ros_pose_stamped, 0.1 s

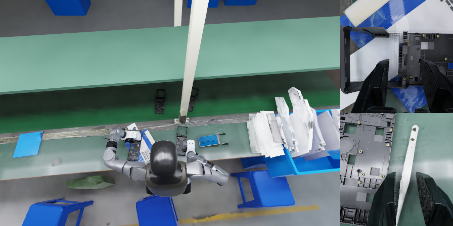R 188 -154 21, 60 -2 -80, -3 -100 0, 21. L 254 229 53, -1 -47 -88, -99 11 -5, 33. Camera -107 -19 1131, 47 -1 -88, -3 -100 -1
right_pose: {position: {x: 0.1880, y: -0.1537, z: 0.0212}, orientation: {x: 0.948, y: -0.016, z: 0.316, w: 0.004}}
right_gripper: {position: 0.0210}
left_pose: {position: {x: 0.2544, y: 0.2291, z: 0.0529}, orientation: {x: 0.644, y: -0.725, z: 0.180, w: 0.164}}
left_gripper: {position: 0.0327}

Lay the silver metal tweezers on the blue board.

right_pose: {position: {x: 0.1883, y: -0.1551, z: 0.0091}, orientation: {x: 0.946, y: -0.015, z: 0.323, w: 0.006}}
right_gripper: {position: 0.0207}
left_pose: {position: {x: 0.2571, y: 0.2436, z: 0.0911}, orientation: {x: 0.645, y: -0.716, z: 0.201, w: 0.177}}
left_gripper: {position: 0.0340}
